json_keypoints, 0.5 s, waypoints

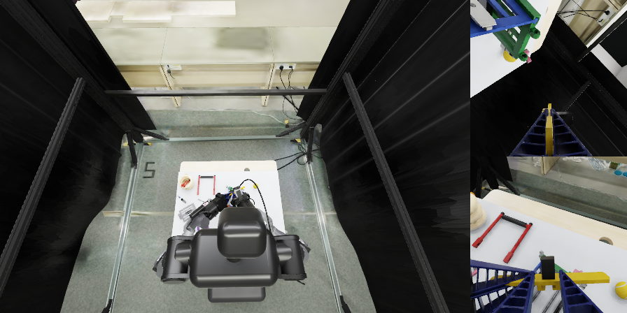R 344 -17 226, 73 37 -57, 45 -89 0, 29. L 342 13 189, 67 -63 -38, 69 34 64, 5. Camera 40 -1 1440, 42 -1 -91, -2 -100 1
{"right": {"points": [256.4, -61.4, 294.4, 333.3, 4.9, 225.8, 355.4, -39.4, 225.6]}, "left": {"points": [261.7, 88.9, 235.4, 350.9, 17.0, 197.4, 333.7, 8.5, 181.4]}}

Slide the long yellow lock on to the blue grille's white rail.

{"right": {"points": [272.8, -55.3, 279.5, 349.9, 10.7, 210.8, 371.9, -33.9, 210.7]}, "left": {"points": [261.7, 89.0, 235.1, 349.1, 16.2, 195.7, 335.4, 9.4, 182.8]}}
